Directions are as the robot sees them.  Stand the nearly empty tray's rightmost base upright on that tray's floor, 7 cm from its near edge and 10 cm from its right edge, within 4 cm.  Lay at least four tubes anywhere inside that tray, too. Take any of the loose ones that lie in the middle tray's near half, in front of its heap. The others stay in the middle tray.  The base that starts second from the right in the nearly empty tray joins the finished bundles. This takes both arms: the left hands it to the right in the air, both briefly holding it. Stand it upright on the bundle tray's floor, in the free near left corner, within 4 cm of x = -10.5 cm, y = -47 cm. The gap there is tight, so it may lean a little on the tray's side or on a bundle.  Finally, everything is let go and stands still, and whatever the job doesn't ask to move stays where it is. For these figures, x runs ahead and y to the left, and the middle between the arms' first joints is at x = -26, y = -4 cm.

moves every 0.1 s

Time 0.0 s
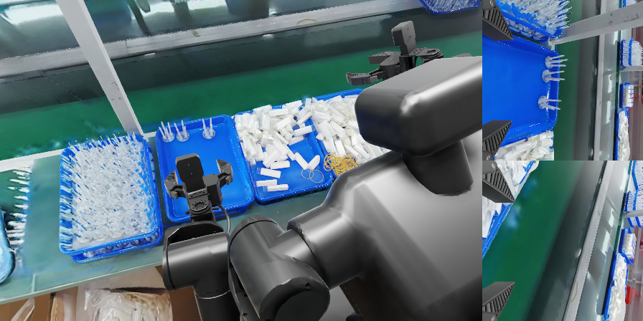C560 R589687440448561560575499566108e637677328 L471688351476558578596499530108e504673229

L502501513495507501460
L503502527490514501460
L499495541489518503460
L500494546488520504469e397475566
L495497548486521505486e396451567
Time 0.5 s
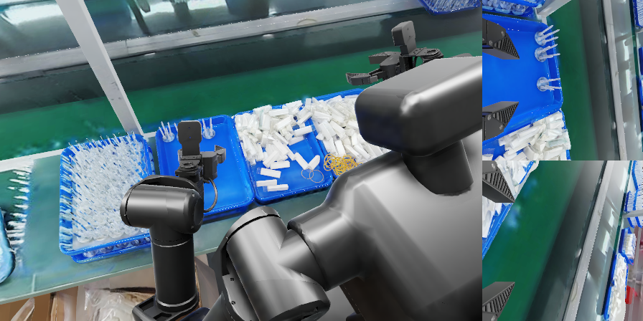C560 R589687440448561560575499566108e637677328 L475689366497572569600504500062e475671253

L495499552484522504494e410438574
L492501551485520505500
L502504547485521503500
L501505541485521504500
L499506536485521505500e485432560
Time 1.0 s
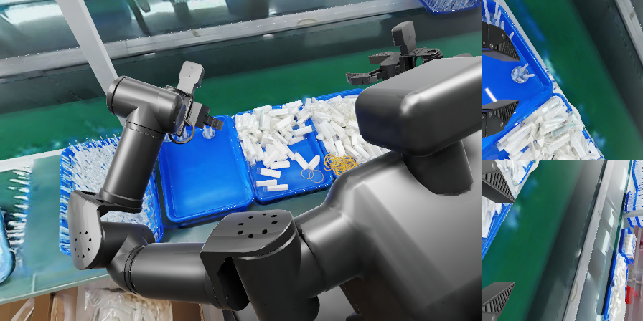C560 R589687440448561560575499566108e637677328 L476691390517588544592502460059e448641287

L497508529487518505500e497444551
L495509526489515504500
L496507513494507503500
L495504503498501502500
L497502500
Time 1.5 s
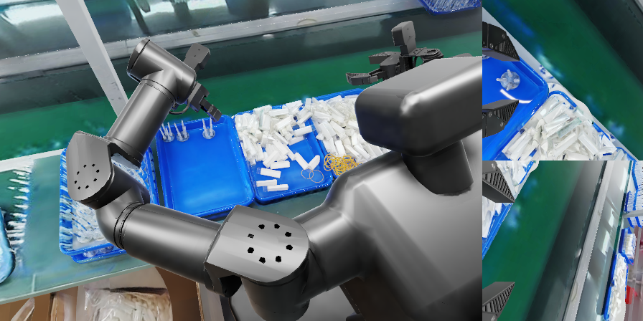C560 R589687440448561560575499566108e637677328 L476694398520593530583500445059e448626302

L498501500
hold
hold
L500514500
L500527499
L500533497
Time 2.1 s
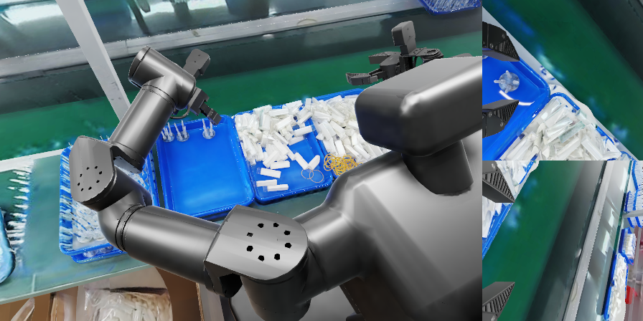C560 R589687440448561560575499566108e637677328 L475700399520593531583500445059e449629302

L500529498
L500517498
L500507498
hold
hold
hold
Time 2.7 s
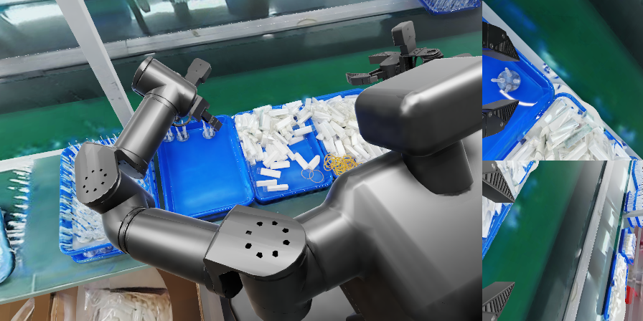C560 R589687440448561560575499566108e637677328 L476705398520593530583500445059e450631301

L500500500500499500460
L500500500500499500460
L501501500499500500460
L501501499499500500464
L500501499500500500464
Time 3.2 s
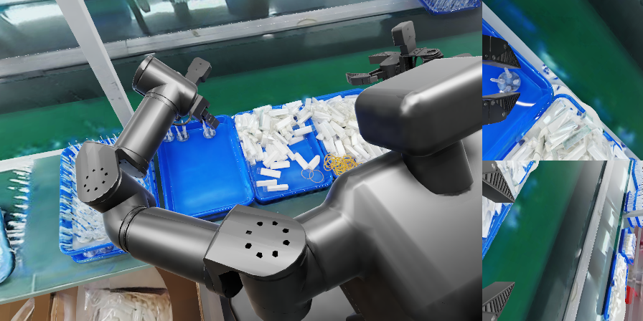C560 R589687440448561560575499566108e637677328 L476705399520593530584500445037e450631301

L500501498500500500464
L501489496500507500490
L502477494500513500490
L502476478500517501490
L506483460500520501490
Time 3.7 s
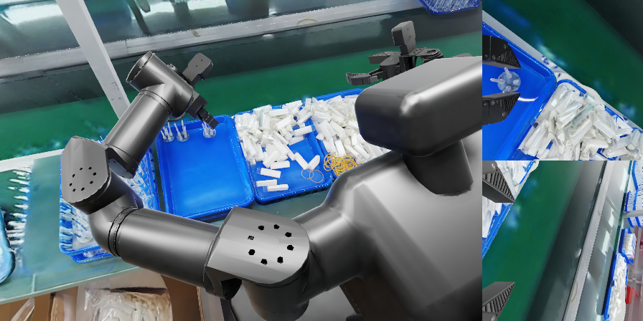C560 R589687440448561560575499566108e637677328 L477698392526593526571500430037e446625296

L509493445500521500490
L513497439500521500490
L513500436499522500490
L515499436500523500490
L513502440500520500490e494499456
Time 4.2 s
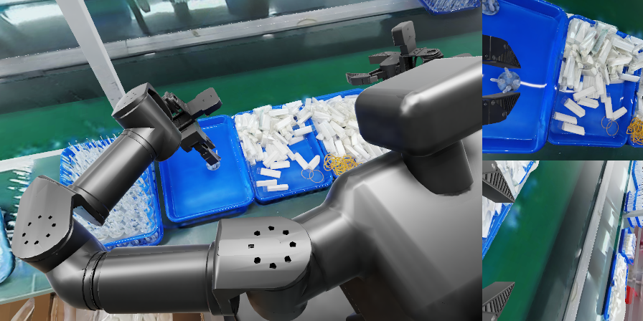C560 R589687440448561560575499566108e637677328 L483696361533593514538500408037e438620274

L512505444499517500490e497501460
L510513459499514499490
L507520473500511499490
L504521485499505500490
L501517493
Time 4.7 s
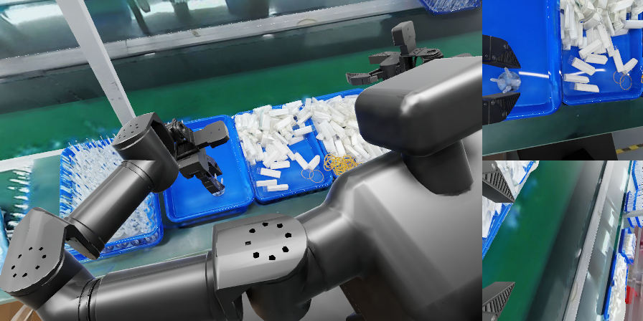C560 R589687440448561560575499566108e637677328 L486703346535593507520500402037e438621264

L500509499
L500503499
hold
hold
L500500499500500500514
L500499499500500500514
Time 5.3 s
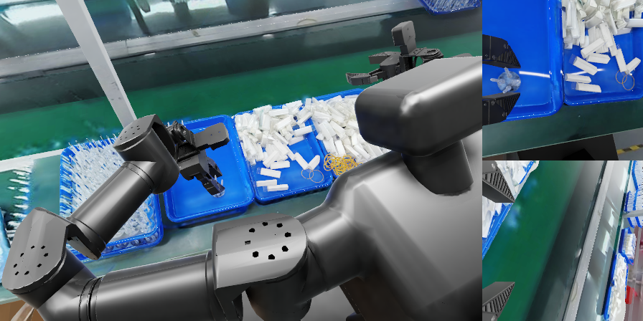C560 R589687440448561560575499566108e637677328 L486705346535593507520500402041e438622265

L503485501500500500512
L505471502500500500506
L522476511502512502500
L538489518503523505500
L551501521503528506500
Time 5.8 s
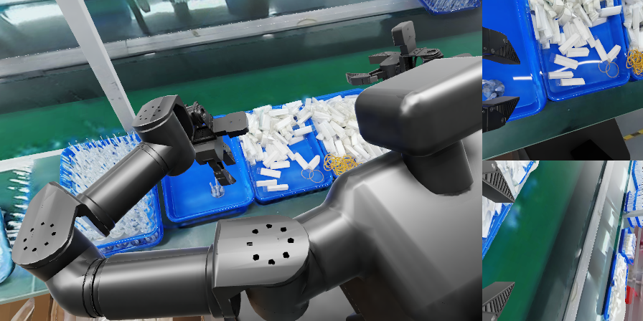C560 R589687440448561560575499566108e637677328 L497697351531595502498502400050e440623276

L551506523503528506500
L553508522502527506500e523517562
L551509523502527506500e530516561
L553509522502527505500
L550510523503527507500
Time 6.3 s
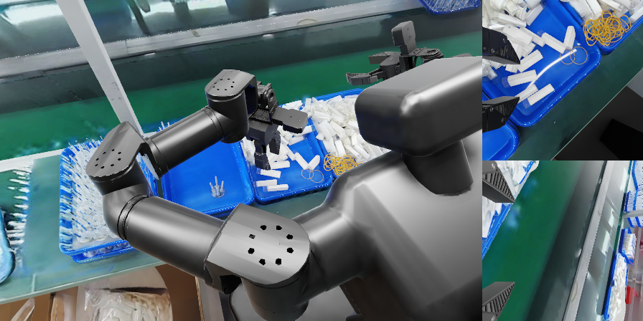C560 R589687440448561560575499566108e637677328 L525701363519598494449504414050e454629308

L550509524503527507500
L550509524502527507500
L542517522502523506500
L535525519502520505500
L517530510501510503500
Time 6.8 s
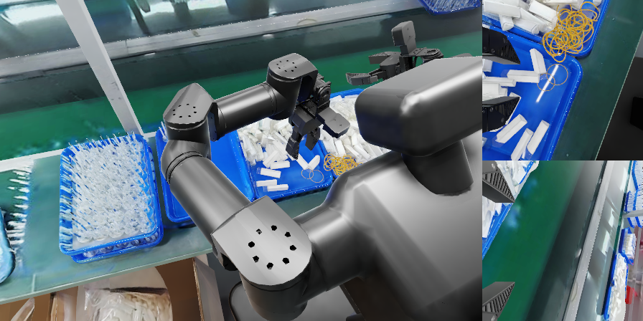C560 R589687440448561560575499566108e637677328 L547709373506600493417501444050e477629330

L505532502
L498520499
L500507498
Le501505499
hold
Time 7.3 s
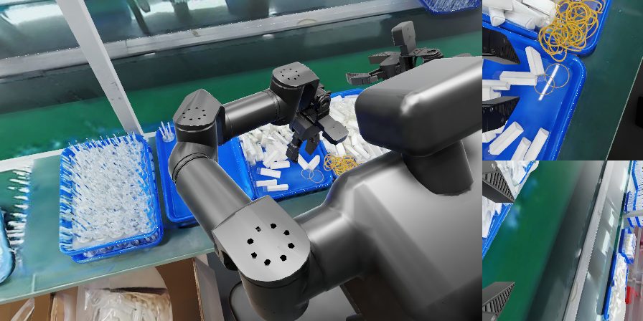C560 R589687440448561560575499566108e637677328 L548716374505600493417500444050e480633330

hold
hold
hold
L500503501499501501481
L501505501499502501481
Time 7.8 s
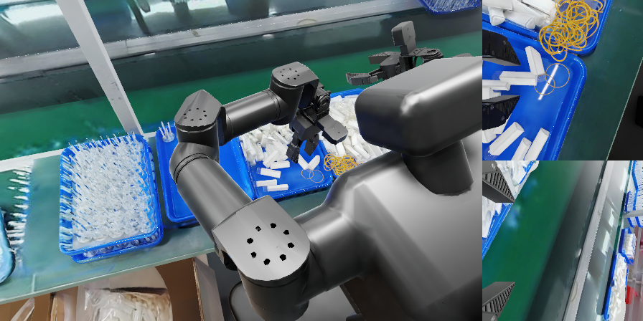C560 R589687440448561560575499566108e637677328 L548716374504600493416500445041e481633330

L503505500500502500486
L502506500500501500495
L501507500
L501505500
L501505500e502509497
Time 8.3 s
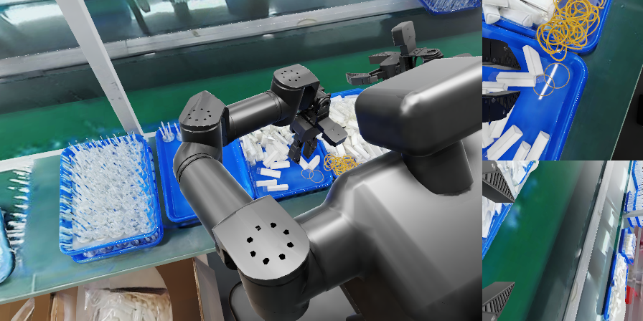C560 R589687440448561560575499566108e637677328 L548719374504600493416499446032e482634330

L501507500e502510497
L503506498
L502505500
L501506500
L500505499
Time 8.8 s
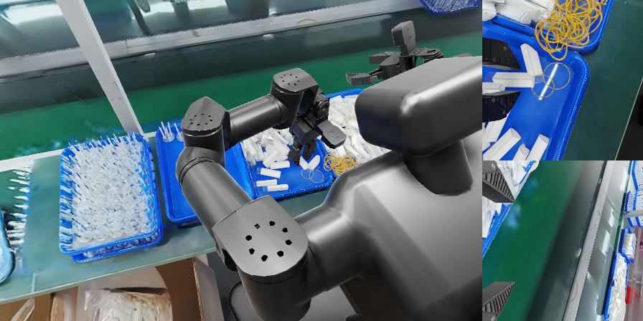C560 R589687440448561560575499566108e637677328 L548722374504600492416499446032e483637330

L501504499
L501503500
L501503499
L501502499e501507497
L501503499e501508497
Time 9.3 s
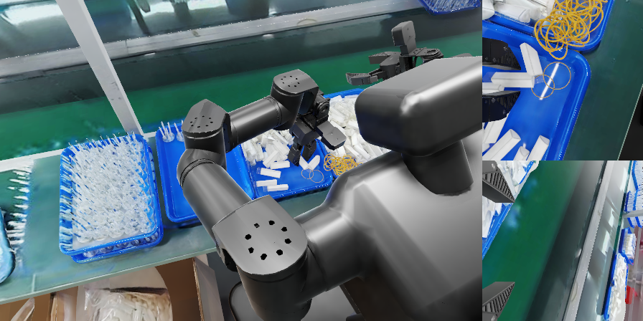C560 R589687440448561560575499566108e637677328 L548723374504600493416499446032e484638329

L502503499
L500504499
L500500500
hold
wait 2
L500501500500500500468
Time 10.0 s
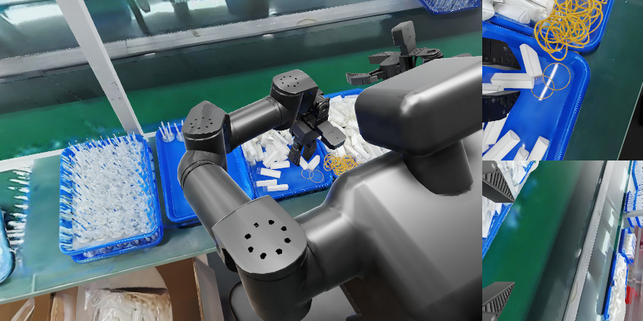C560 R589687440448561560575499566108e637677328 L549723375504600493416500446027e484639329

L500501500500500500468
L500501499500500500478
L499501499500500500481
L499501499500500500481
L499501499500500500481
L499487499
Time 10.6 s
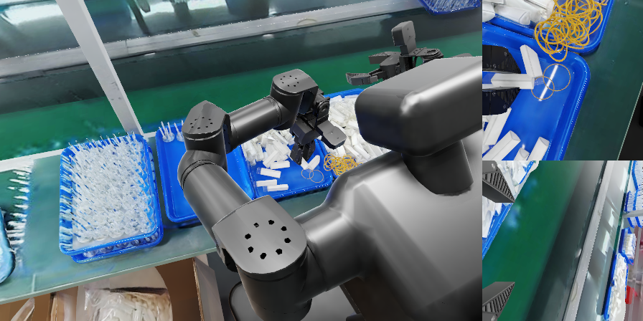C560 R589687440448561560575499566108e637677328 L548722374504600492416499446020e483638329

L499473499
L496457501501499500490
L490449500501498500490
L469465497501487499490
L450484494502475499490
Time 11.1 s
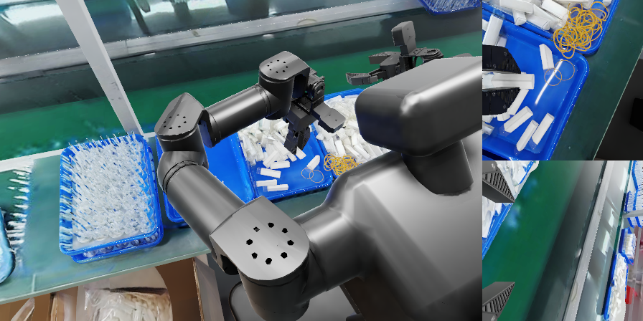C560 R589687440448561560575499566108e637677328 L538705373505600493425500434020e472633324

L438496489500471500490
L440499488500473499490e455493460
L439500489501472499490e459491458
L436499489501472500490
L439501489500473500490
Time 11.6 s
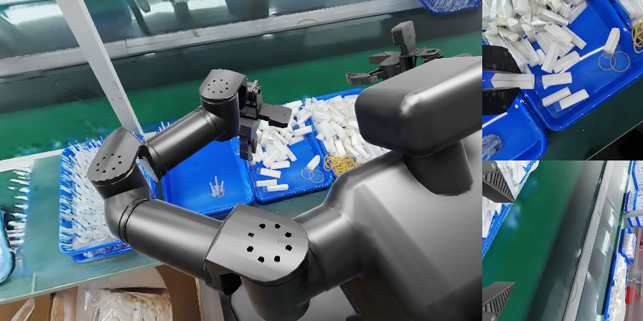C560 R589687440448561560575499566108e637677328 L504705368508600497470500405020e451631303

L441504490500473500490
L461516493501481499490
L478528495500490499490
L492527495499496500490
L497521497
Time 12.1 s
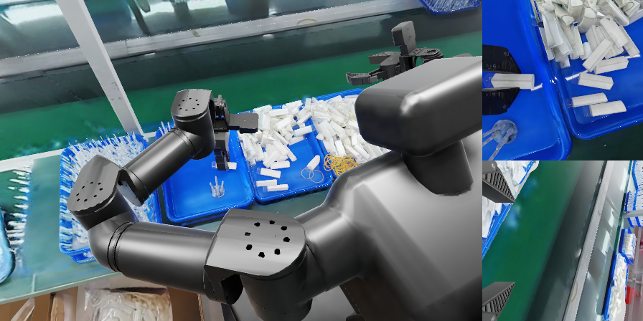C560 R589687440448561560575499566108e637677328 L489714365508600500494500400020e446633292

L501510499
L501503500
hold
hold
L501499501500501500514
L501498501500501500508
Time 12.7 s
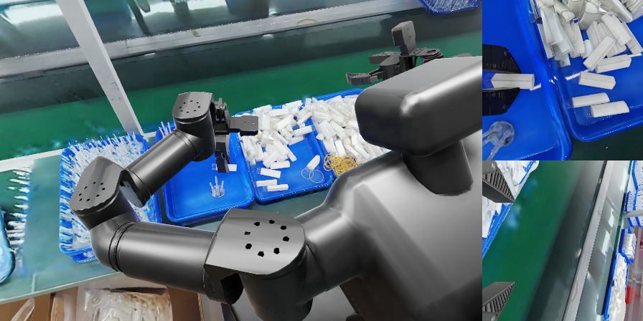C560 R589687440448561560575499566108e637677328 L489716365509600499494500400023e446633293

L501486500500500500506
L502474499
L522473494501497500500
L540479487501493500500
L554487481501493499500
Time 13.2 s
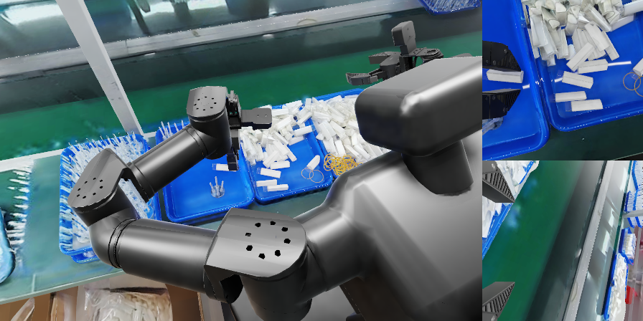C560 R589687440448561560575499566108e637677328 L499706361508600500503500400027e447633295

L557493479501492499500
L552508480500494499500
L544519483500495499500
L523526488499497499500
L509527494
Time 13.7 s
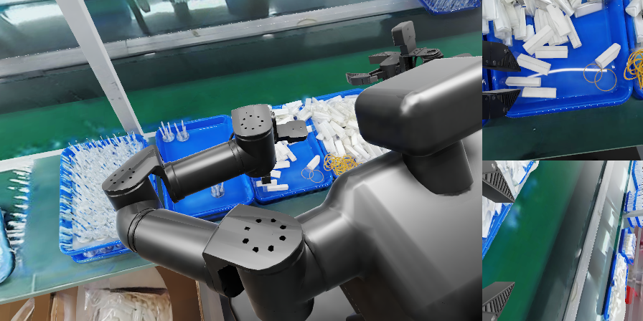C560 R589687440448561560575499566108e637677328 L518713355509600502512501401027e454641302

L500516499
L500505498
hold
hold
hold
